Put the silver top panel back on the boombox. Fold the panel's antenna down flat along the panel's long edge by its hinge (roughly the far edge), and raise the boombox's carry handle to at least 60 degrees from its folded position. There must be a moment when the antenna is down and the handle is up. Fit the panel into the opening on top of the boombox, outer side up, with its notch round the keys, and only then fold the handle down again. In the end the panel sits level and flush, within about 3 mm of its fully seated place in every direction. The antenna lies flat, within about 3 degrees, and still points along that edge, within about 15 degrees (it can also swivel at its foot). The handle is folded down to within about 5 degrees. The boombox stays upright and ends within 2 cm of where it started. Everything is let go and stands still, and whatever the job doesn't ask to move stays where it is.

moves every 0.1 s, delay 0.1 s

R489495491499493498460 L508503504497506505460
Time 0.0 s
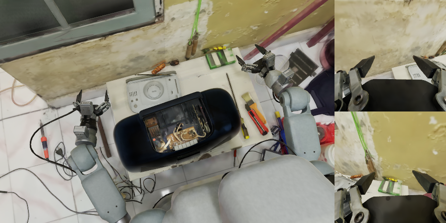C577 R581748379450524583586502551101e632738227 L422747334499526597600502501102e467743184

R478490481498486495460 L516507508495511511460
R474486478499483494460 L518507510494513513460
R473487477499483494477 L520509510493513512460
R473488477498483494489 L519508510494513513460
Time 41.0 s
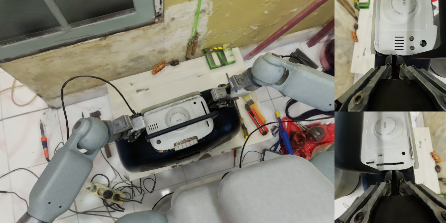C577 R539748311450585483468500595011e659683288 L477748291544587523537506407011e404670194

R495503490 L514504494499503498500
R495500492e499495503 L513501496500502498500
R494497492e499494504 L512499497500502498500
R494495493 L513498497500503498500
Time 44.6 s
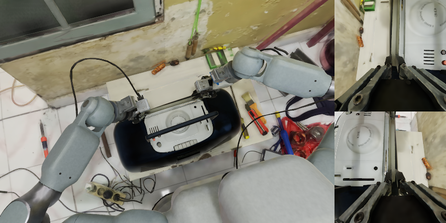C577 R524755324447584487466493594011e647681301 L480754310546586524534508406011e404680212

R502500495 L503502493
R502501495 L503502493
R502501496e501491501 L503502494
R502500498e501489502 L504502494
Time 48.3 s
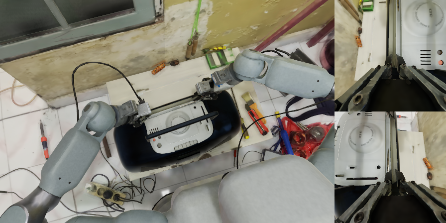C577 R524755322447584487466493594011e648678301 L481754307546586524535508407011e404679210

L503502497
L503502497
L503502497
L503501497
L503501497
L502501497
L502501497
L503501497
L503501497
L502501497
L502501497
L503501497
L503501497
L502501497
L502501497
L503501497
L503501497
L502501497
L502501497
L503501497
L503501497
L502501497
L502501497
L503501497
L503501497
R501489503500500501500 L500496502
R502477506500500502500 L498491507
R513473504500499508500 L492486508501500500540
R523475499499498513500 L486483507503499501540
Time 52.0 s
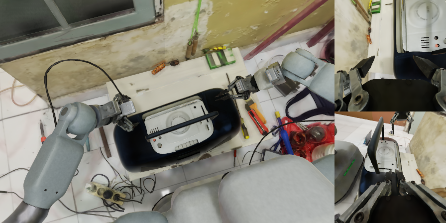C577 R546731314419556480465483592011e671667271 L465741308543584532534518408101e403671199

R511495482499500504500 L487493501503500501500
R511490472499499507500 L484491500503500501500
R515489468498499508500 L477489500504499502500
R509494479499499505500 L485492502503500501500
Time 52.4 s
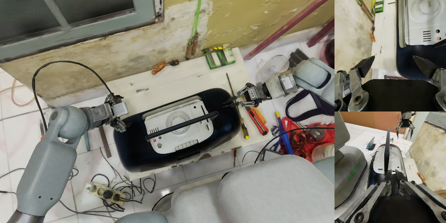C577 R551727305415548479466480592011e675662261 L459738307542583536533522408101e404668194

R501497478499499504500 L484492501503499501500
R495495469499499505500 L480490501504500501500
R494495465498499505500 L476489501504499502500
R483500472499499503500 L486493501
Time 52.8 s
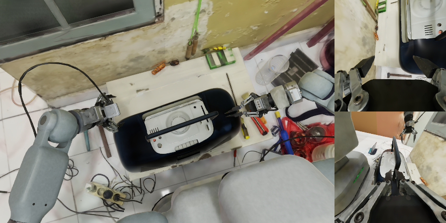C577 R551725295412542478467479592011e676658256 L452735307541582540533527410101e404666190

R472505479 L495497501
R467505479 L499499501
R480502486
R484497503
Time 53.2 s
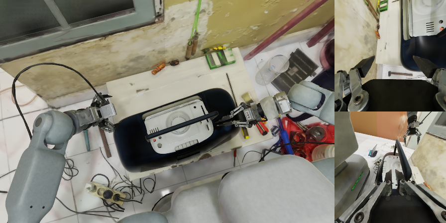C577 R540726288412541477467479592011e675660259 L451735307540582540534528410101e405665188

R480495520
R483494519
R488498524501500498500
R489500532502501496500
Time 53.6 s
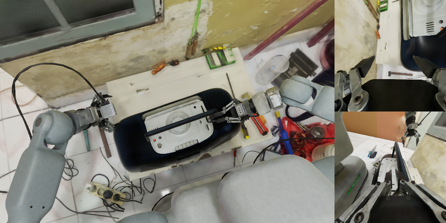C577 R534725294412542476466480592011e673665267 L451735308540582540534528410101e405665188

R490499528502501497500
R491504527502502495500e491516517
R490509532503502493500e488520521
R491506526503501495500
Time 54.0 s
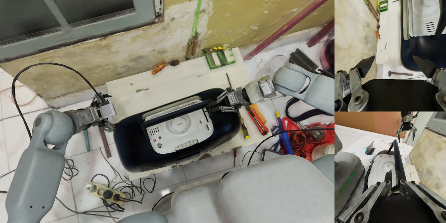C577 R530727306415549480466480592011e669670275 L451734308540582540534528410101e405665188

R492511525502502495500
R491517528503502493500
R492513523503501495500
R493516520502501495500
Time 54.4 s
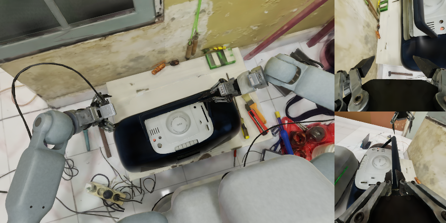C577 R526731315419556483466479592011e664676282 L451734308540582540534528410101e405665188

R494525522502502492500
R494520517502502494500
R496520513502502495500
R497524512502502494500
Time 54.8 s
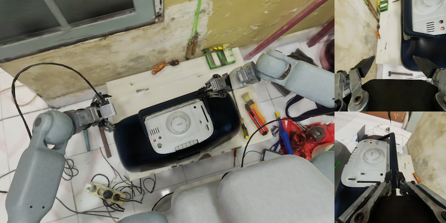C577 R524740322424564487466478592011e659679288 L451734308540582540534528410101e405665188

R496523510501501495500
R497515507501500497500
R499513506501501497500
R499513504501501497500
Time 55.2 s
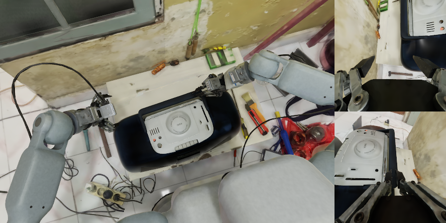C577 R523747325427568489466479592011e656681291 L451734308540582540534528410101e405665188

R499512502
R499510502500501498500e496508501
R500509502
R499507501500500498500
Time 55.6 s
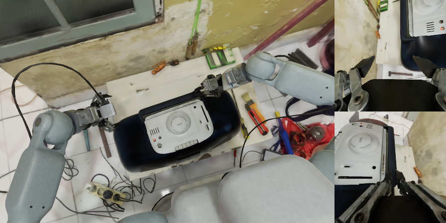C577 R523751326429570490467479592011e655683292 L451734308540582540534528410101e405665188

R500508502
R499508501501500498500
R500506501
R499503500
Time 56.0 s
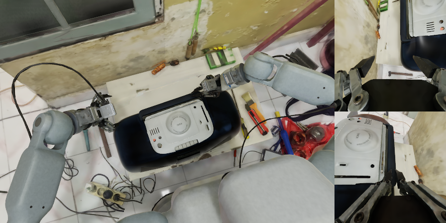C577 R523753326431572491466479592011e654684293 L451734308540582540534528410101e405665188

hold
hold
hold
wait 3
R507487503500501500540
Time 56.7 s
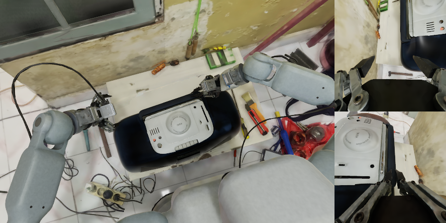C577 R522754326431572491466479592011e655683292 L451734308540582540534528410101e405665188

R514474506500501500540
R526465517501500500540
R534464524501500500540
R539465531501501501540
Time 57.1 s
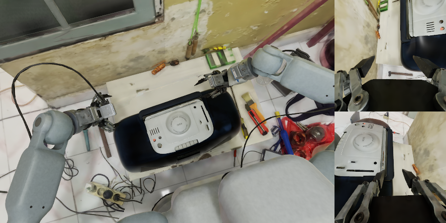C577 R532743331432572490466480592064e658679289 L451734308540582540534528410101e405665188

R539465532501501501537
R524479521501501500522
R507492509501501500510
Re499505500
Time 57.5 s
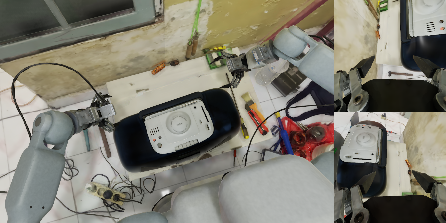C577 R542734339431572492467479592100e662675286 L451734308540582540534528410101e405665188

hold
R499498499
hold
hold
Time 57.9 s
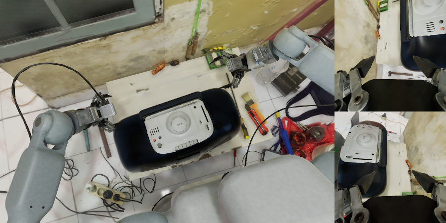C577 R542734339431572492467479592101e662675286 L451734308540582540534528410101e405665189

hold
L514503495498500498460
L528507490496501497460
L525506491497502497460
L527507489497501497460
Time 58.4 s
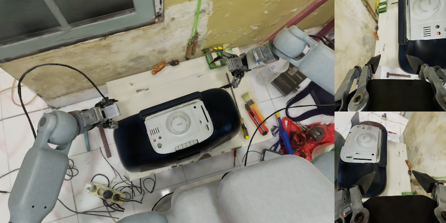C577 R542734339431572492467479592101e662675286 L457735306543582538534524409060e405666189

L530509487496500497460
L526508488496502497460
L526507489496502497469
L531508488495501496483
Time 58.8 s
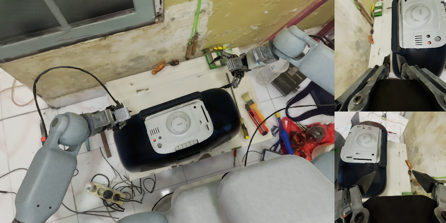C577 R542734339431572492467479592101e662675286 L466738302545582534535519408003e404667191

L526507489497501497500
L525507489497501497500
L531509486495501496500
L526507489496502497500
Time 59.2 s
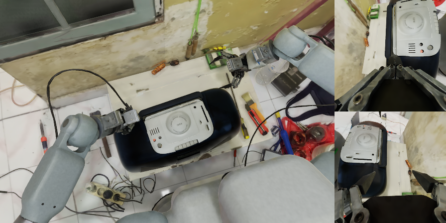C577 R542734339431572492467479592101e662675286 L477740299549582530535513407000e404668193

L523507489497501497500
L524507490497500497500
L527508487496501497500
L520509491497501498500
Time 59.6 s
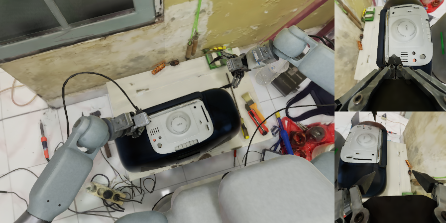C577 R542734339431572492467479592101e662675286 L485743295552581527536508407000e404670195

L514511494
L511511495
L508510496
L506509497
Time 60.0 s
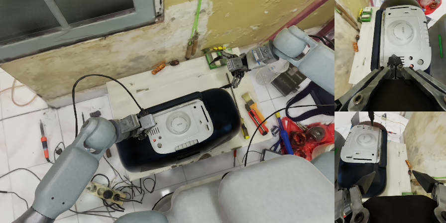C577 R542734339431572492467479592101e662675286 L489746294553581526535507407000e404672197

L505509497
L504509497
L503508497
L501507497
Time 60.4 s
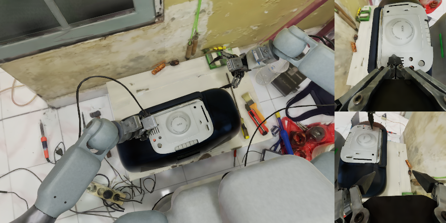C577 R542734339431572492467479592101e662675286 L490749294553581526535507407000e404673198

L500505498
L501503498
L501503498
L500503498
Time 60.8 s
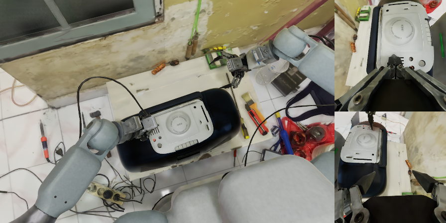C577 R542734339431572492467479592101e662675286 L490750294553581526535507407000e404673198

L500503498
L501503498
L501503498
L500503498
L500503498
L500503498
L501503498
L501503498
L500502499
L499502500
L498502502
L497502503
L497502502
L498502501
